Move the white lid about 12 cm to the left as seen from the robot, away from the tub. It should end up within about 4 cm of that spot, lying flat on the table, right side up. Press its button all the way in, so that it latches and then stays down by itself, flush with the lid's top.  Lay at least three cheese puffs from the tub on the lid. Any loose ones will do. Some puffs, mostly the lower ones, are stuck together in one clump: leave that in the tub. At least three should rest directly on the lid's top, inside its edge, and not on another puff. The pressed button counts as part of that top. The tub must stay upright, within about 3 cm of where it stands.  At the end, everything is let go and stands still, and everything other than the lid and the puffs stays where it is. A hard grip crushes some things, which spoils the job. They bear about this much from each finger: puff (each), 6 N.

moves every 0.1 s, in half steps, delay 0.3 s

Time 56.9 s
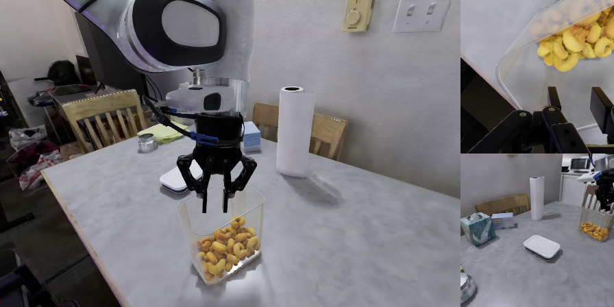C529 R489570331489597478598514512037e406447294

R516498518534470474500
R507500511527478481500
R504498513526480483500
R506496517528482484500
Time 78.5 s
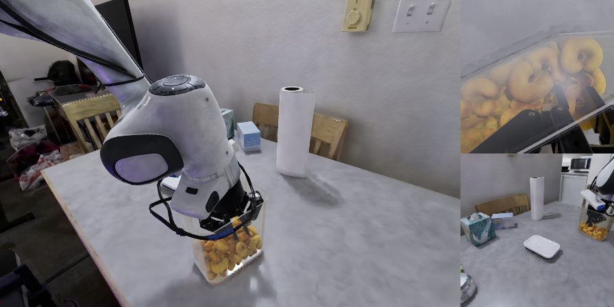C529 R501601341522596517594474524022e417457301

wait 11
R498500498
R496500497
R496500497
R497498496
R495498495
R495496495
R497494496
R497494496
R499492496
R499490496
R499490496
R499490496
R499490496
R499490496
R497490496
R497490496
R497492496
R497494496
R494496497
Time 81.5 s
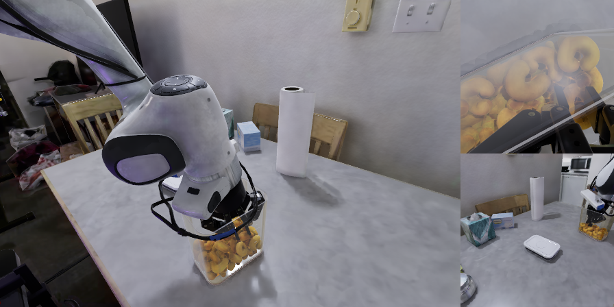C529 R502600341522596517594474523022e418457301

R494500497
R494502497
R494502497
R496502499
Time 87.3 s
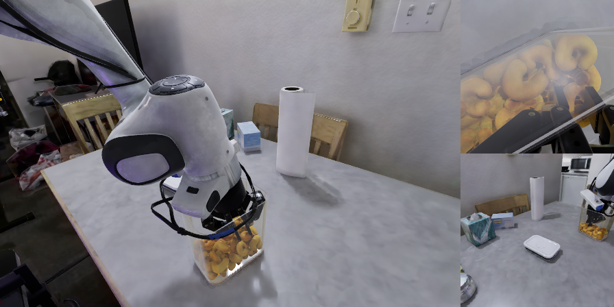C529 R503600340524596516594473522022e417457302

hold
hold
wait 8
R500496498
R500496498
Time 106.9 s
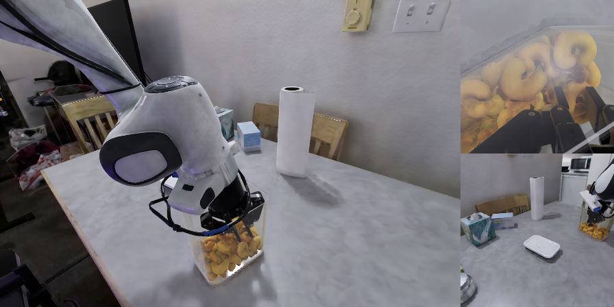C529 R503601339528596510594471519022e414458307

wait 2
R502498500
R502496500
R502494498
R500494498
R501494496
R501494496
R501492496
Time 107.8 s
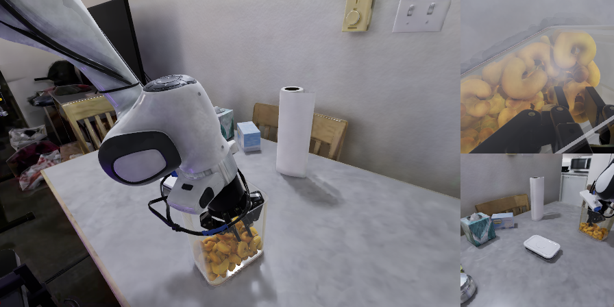C529 R503600339528595511594471519022e414457306

R501490494
R499488494
R499488496
R496484497
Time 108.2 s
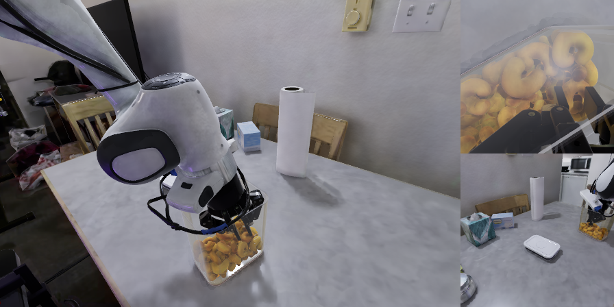C529 R503599339528595511594470518022e413457306

R494482499
R494476503
R491472505
R491478505
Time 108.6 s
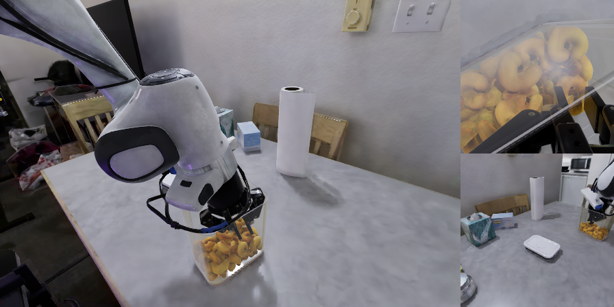C529 R503597339529595511593469519022e412456305

R492486503
R492496501
R494500499
hold
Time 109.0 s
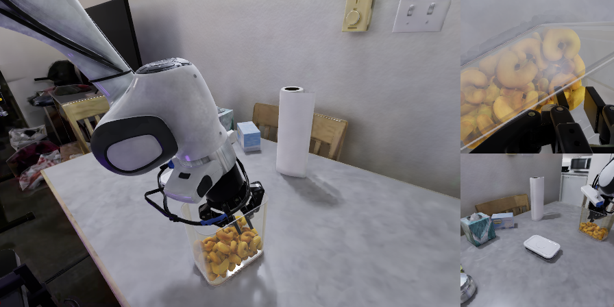C529 R503594339529595511593469519022e410454305

hold
hold
hold
hold
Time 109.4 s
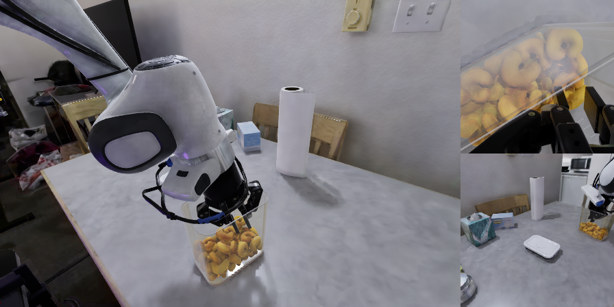C529 R502594339528595510594470519022e410454305

hold
R504478501
R504456501
R504422503
R503396504
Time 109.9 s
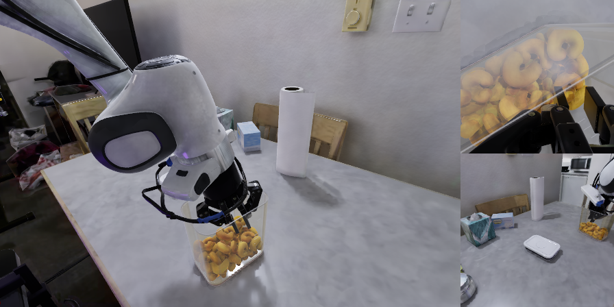C529 R502593339528595510594471519022e408453304

R497392506
R494396503
R486422498501494506514
R481446493499488510514
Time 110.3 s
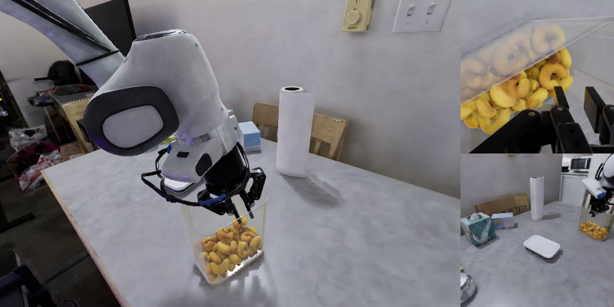C529 R504582339528595509594470519022e404449301

R479466489492476517511
R481476489487466522500
R485480490484458526500
R491478489484454526500
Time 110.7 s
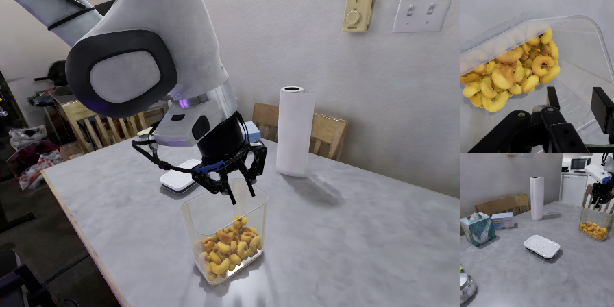C529 R501572338523597509594475522036e399444294

R503484494490464517500
R504486497492466517500
R502490500492468517500
R502492500490466517500
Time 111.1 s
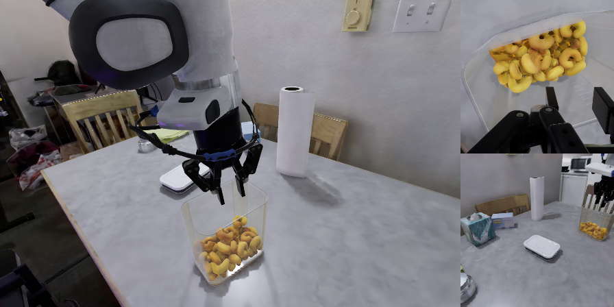C529 R497569334508600504591491539036e399444292

R504494503490466517500
R506498503490466517500
R507502505490466517500
R513506508492472513500
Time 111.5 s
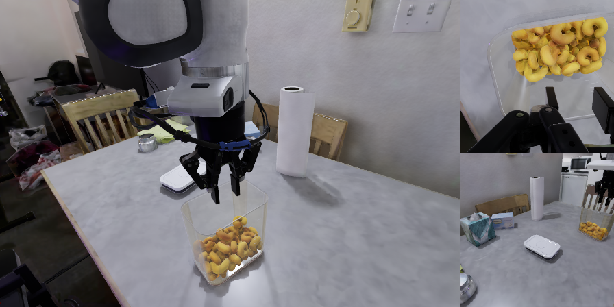C529 R494567332498600500586502551036e399444291

R517510512495480507500
R520512515498486502500
R520512517500488500500
R518512517500490500500
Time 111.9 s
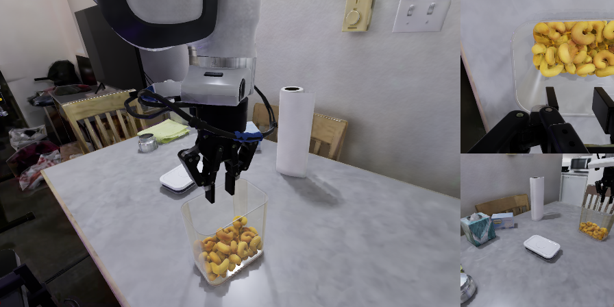C529 R492565330490599495580511559036e400444293

R518510517502490500500
R516510514500492500500
R513508512
R507506509
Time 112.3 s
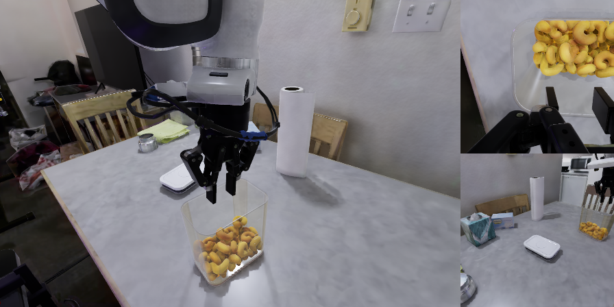C529 R493566331490599494578511561036e402445294

R501502506
R497498504
R496496501
R496496501
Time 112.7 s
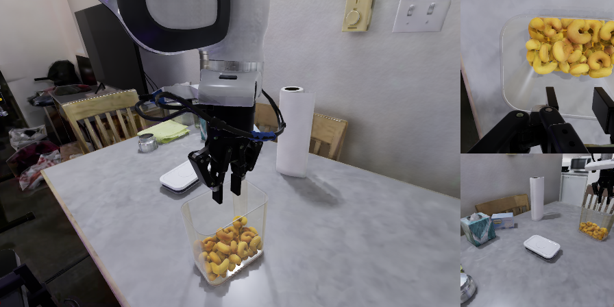C529 R495567332491599493576511564036e403446296

R496496501
R496496501
R496496501
R496496499
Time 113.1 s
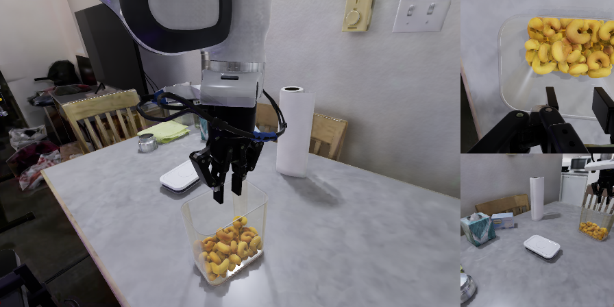C529 R495567332491599494577511563036e403447296

R496496499
R496496499
R496496499
R496498499
R496500499
R496502497
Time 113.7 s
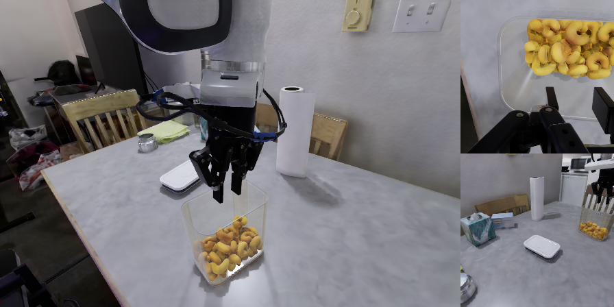C529 R495567332490599494577511563036e403447296

R496502497
R496502497
R496502497
hold
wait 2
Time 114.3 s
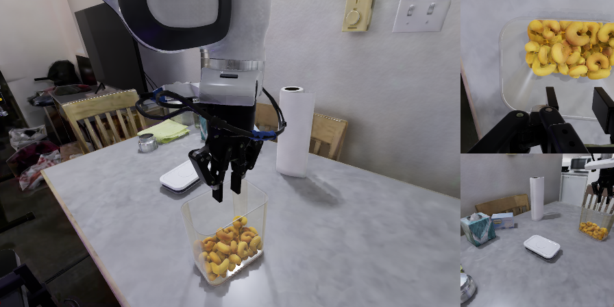C529 R495567332490599494577511563036e403446295

hold
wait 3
R491512505501498506486
R479522507504496513486
R470544510506496519489
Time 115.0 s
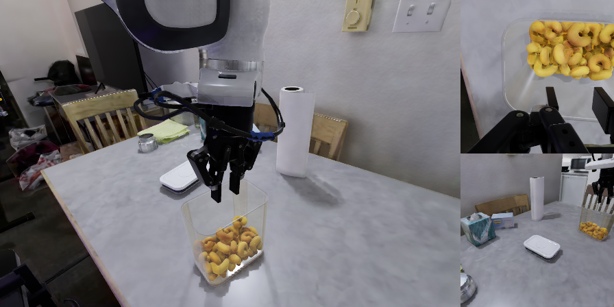C529 R494567332490599494577511563036e403446295

R468562512505494523500
R483584510502496516500
R497600508498498512500
R507582505497500506500
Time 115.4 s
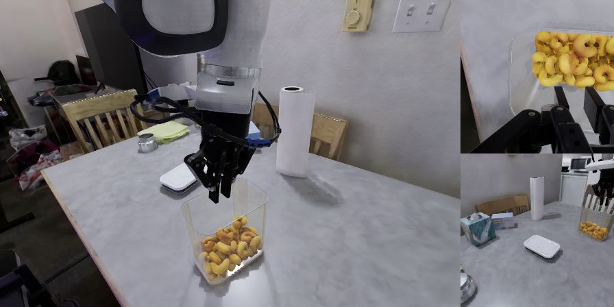C529 R490569333484599497574514565022e404447296

R517580506
R523572507
R525566509
R523562507
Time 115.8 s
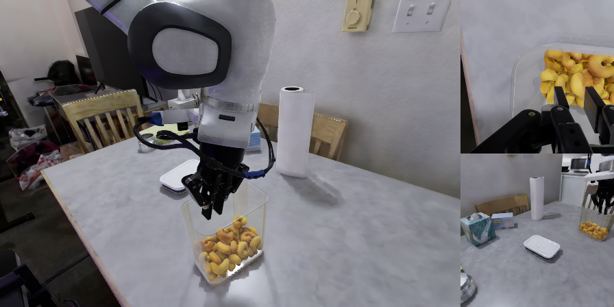C529 R487580333479598496573518566022e407450301

R521558507
R521552509
R521544509
R521538509
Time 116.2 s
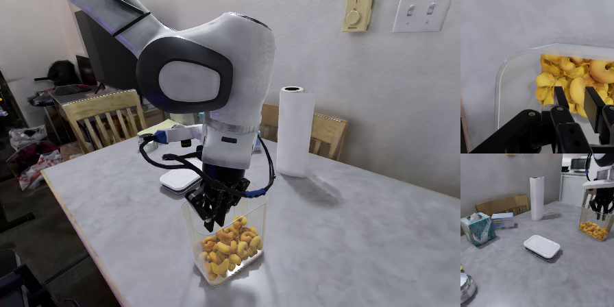C529 R488587333479598496573518566022e410453304

R519534511
R519534511
R519536511
R517534508
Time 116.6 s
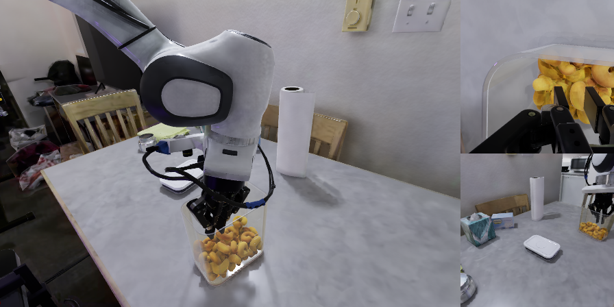C529 R488591333479598496573518566022e411455305

R519530509
R519524509
R519520509
R519518509
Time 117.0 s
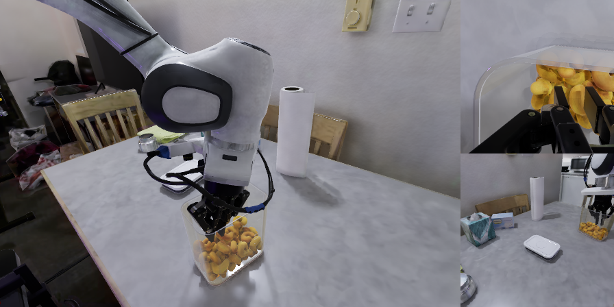C529 R487594333479598496573518566022e412456306

R519518509
R517518506
R514514504
R508510503
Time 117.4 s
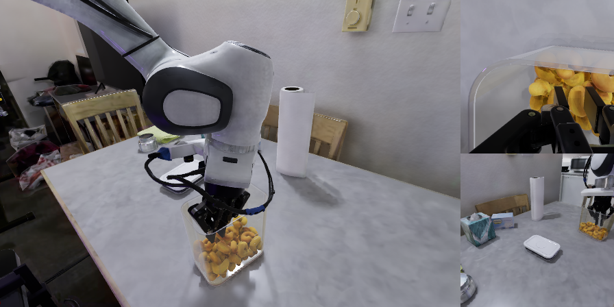C529 R488594334479598496573518566022e413457307

R502502502
hold
R498494502
R496494499
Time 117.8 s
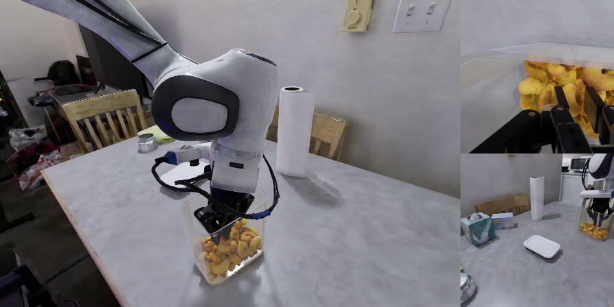C529 R490597334479598496573518566022e415458308

R496494499
R494496497
R494496497
R494496497
R494496497
R494496497
R494496497
R494496497
R494496497
R494498497
R496498497
hold
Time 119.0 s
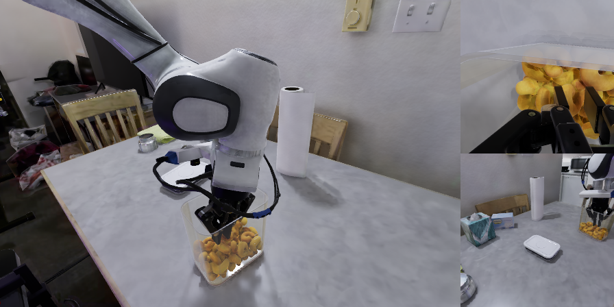C529 R490596334479598497573518566022e415458308

hold
hold
hold
R502506500498502502500
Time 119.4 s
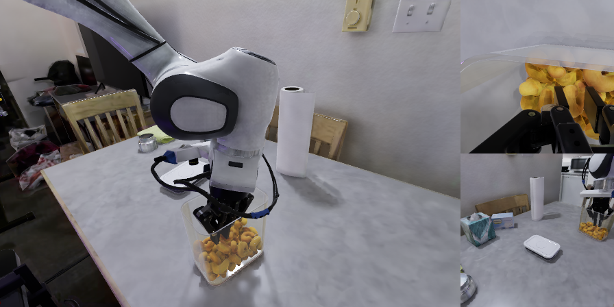C529 R489596334479598497573518566022e414458307

R502510500496504501500
R502514500494506501500
R500520500492506503500
R500522500492506503500
R500524500492506503500
R500524498494506501500
R502520498494506501500
R502518498494504501500
R502516498496504501500
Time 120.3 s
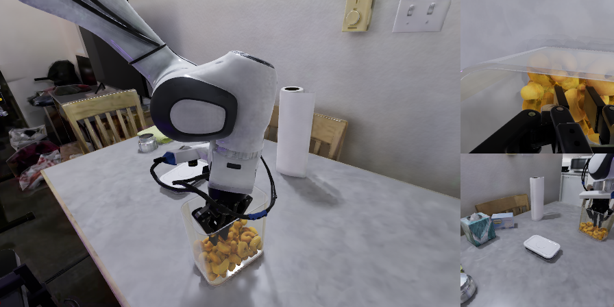C529 R488598334478598496574519565022e414459308

R504514501496504499500
R504514501496504499500
R504512501496504499500
R506512501496504499500
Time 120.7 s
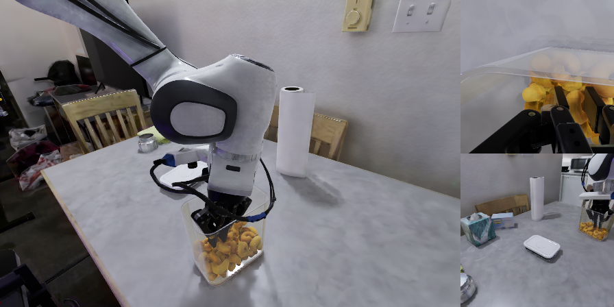C529 R488598334478597495574520564022e415459308

R506512501
R508510501
R510506501
R510502503
R510500503
R508498503
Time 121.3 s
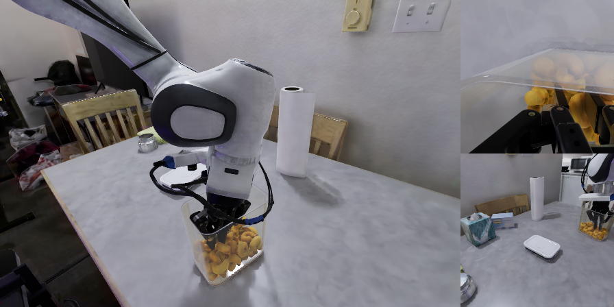C529 R488600334478597494575521563022e415460309

R506498501
hold
hold
hold
